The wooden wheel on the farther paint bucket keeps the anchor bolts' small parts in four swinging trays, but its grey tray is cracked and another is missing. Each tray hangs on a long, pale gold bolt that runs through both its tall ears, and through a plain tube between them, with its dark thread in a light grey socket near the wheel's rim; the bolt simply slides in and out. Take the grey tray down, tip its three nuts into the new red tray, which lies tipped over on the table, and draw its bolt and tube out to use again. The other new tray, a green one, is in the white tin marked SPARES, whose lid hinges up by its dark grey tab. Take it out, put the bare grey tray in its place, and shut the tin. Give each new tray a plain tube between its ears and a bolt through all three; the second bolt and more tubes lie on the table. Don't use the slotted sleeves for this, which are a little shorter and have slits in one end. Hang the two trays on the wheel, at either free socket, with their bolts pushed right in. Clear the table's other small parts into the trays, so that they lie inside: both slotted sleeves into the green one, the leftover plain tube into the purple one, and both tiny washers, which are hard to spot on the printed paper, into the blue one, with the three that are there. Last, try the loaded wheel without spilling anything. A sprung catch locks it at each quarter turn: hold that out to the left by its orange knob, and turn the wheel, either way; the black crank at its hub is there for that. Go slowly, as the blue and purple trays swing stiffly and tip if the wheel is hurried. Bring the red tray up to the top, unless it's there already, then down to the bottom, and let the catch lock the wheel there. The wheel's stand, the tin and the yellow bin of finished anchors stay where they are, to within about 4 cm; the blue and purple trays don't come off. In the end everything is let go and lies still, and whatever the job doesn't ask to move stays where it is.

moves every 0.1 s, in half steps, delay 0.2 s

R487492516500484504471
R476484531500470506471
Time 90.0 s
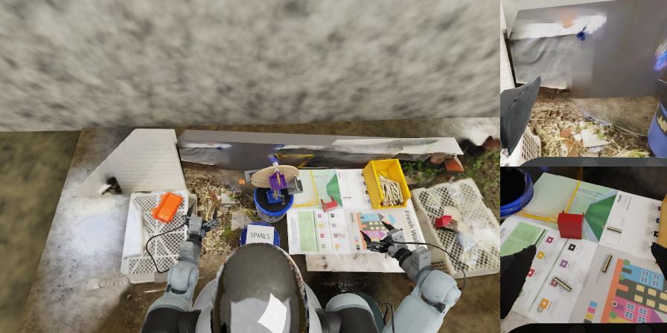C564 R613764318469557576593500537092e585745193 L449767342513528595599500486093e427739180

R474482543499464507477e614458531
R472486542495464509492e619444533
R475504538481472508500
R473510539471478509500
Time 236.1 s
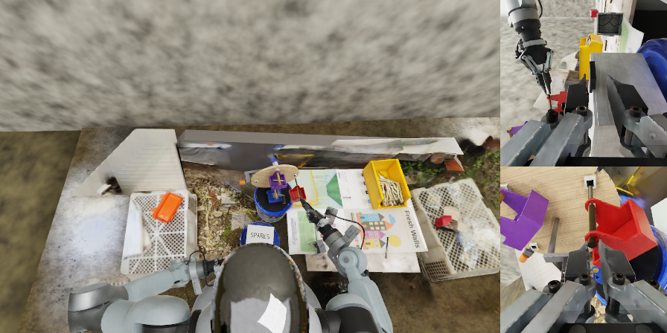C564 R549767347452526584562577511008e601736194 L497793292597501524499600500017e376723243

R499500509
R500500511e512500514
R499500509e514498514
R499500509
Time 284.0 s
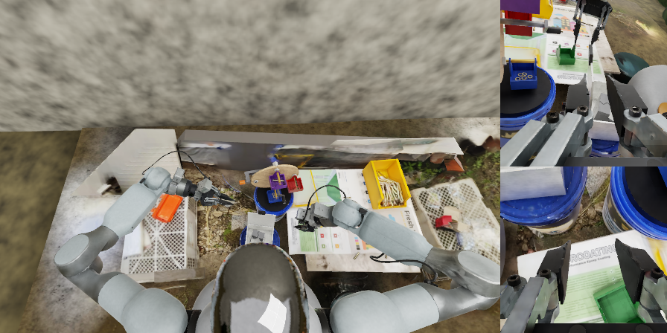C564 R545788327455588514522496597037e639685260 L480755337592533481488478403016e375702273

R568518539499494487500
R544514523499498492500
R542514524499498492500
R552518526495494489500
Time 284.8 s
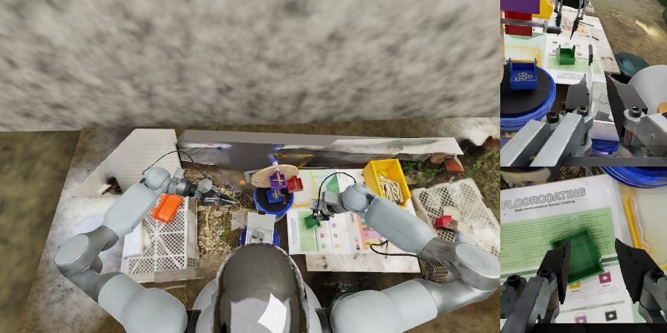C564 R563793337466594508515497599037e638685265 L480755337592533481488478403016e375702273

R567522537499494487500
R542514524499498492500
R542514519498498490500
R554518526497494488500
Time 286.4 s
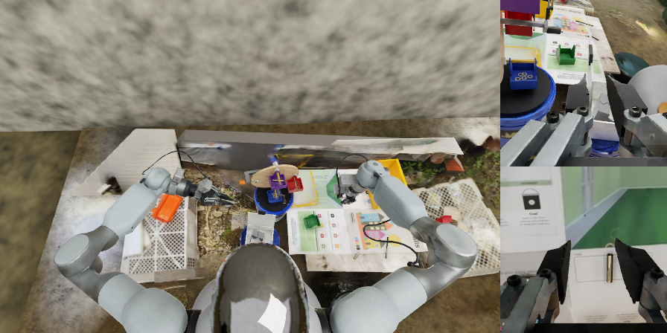C564 R603805358492600502502498600037e631690278 L480755337592533481488478403016e375702273

R534510514500496494500
R528508510498498494500
R525508507
R518506508498498496500
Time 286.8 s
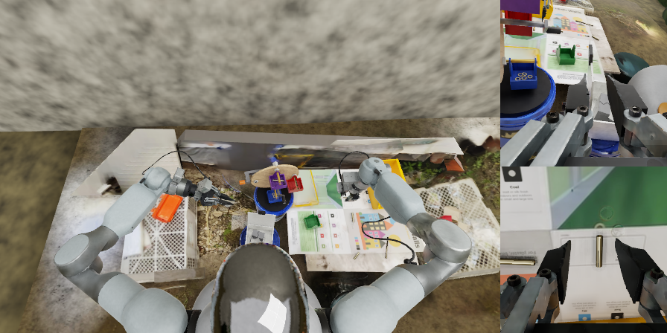C564 R608807361496600501499499600037e629691281 L480755337592533481488478403016e375702273

R517506506
R512506504e496512502
R514506503498498496500
R512506502
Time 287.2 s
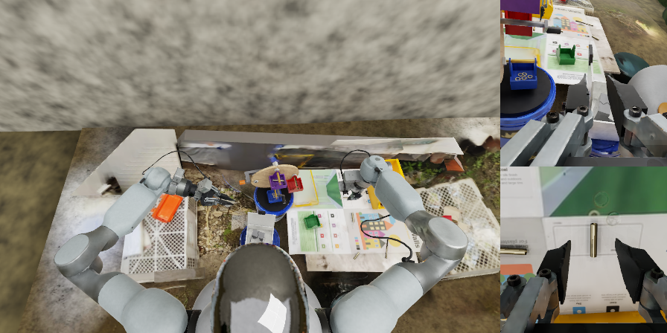C564 R611807363497600501499499600037e628692282 L480755337592533481488478403016e375702273

R508506503
R509504501
R506504500
R504504498
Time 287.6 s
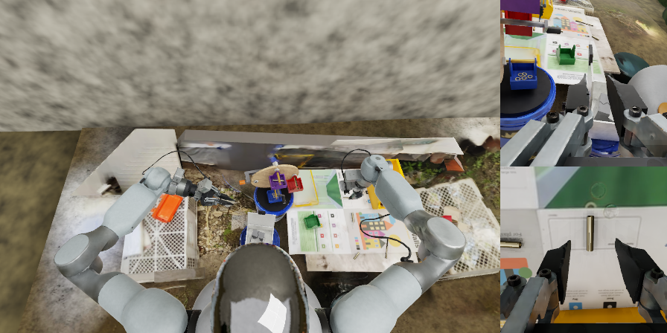C564 R613808364498600501498499600037e628693283 L480755337592533481488478403016e375702273

R501502497
R501502497
R501502497
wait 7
R500516500499500498482
R499526498499500498482
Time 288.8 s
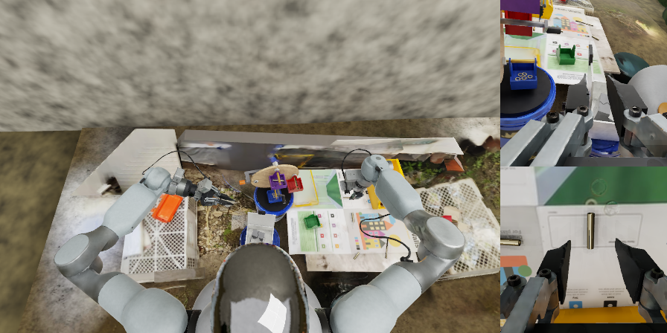C564 R613808363498600500498500600037e627693283 L480755337592533481488478403016e375702273

R497528499500500500486
R501522497500502500495
R502518499
R500516500
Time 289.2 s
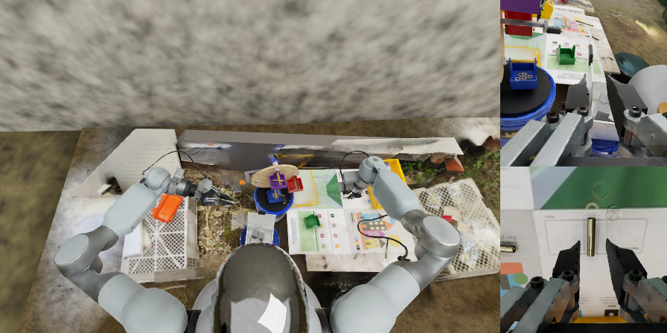C564 R613813363499600500498500600020e626695284 L480755337592533481488478403016e375702273

R500514500
R499512498
R499510498
R499510498
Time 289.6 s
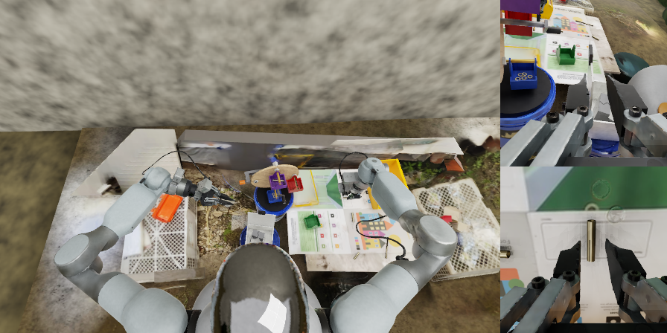C564 R613815363499600500498500600020e625696285 L480755337592533481488478403016e375702273

R500512500
R500508500
R499504498
R499504498
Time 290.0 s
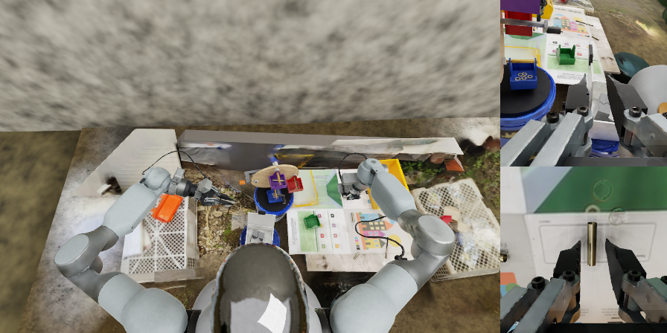C564 R613816364499600500498500600019e625697285 L480755337592533481488478403016e375702273

R499504498
R499504498
R499504498
R499504498
R499504498
R499504498
R499504498
R501504497
R501504497
R499504498
R499504498500500500481
R501504497500500500481
R500502496499500498488
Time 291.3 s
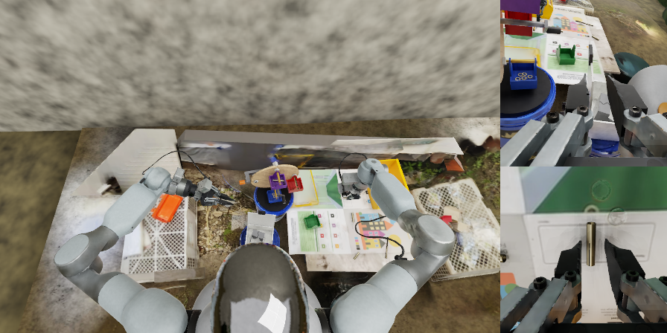C564 R613817364499600500498499600013e625697285 L480755337592533481488478403016e375702273

R501500497500500500494
R501500497500500500494
R501500497500500500494
hold
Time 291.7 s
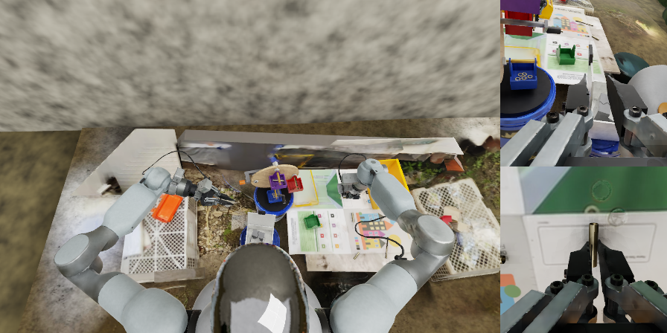C564 R613817364499600501499499600007e625697285 L480755337592533481488478403016e375702273

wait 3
R499478498
R498454496
R489452500500506500494
R480464498502510499494
R459476484501520502494
R448480474501530502494
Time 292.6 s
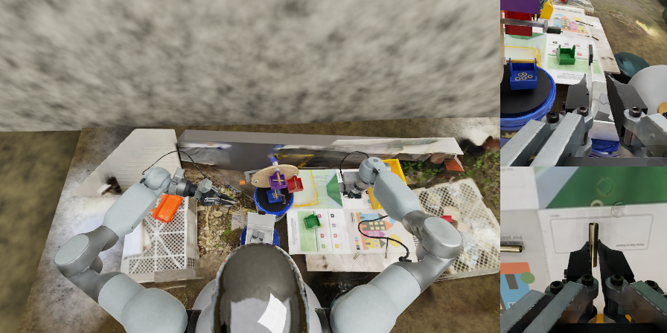C564 R612810362500600500503500600007e628694283 L480755337592533481488478403016e375702273

R440482468501534502494
R434484466501534502494
R435484468503534501494
R434484466503534501494e501428519
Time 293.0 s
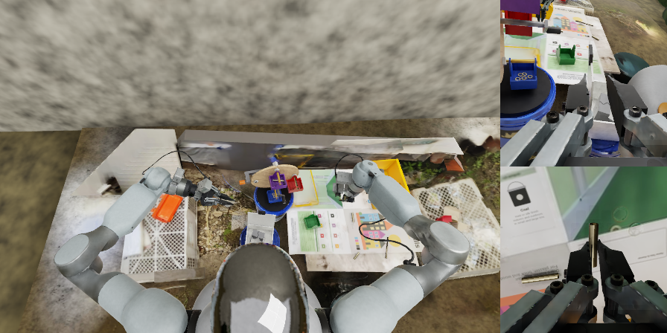C564 R602807355500600500528500596007e630691280 L480755337592533481488478403016e375702273

R435484464501534502494e475346571
R453478463500538496494e447316593
R461476453499544492494e435330585
R470476447498550490494e437358567
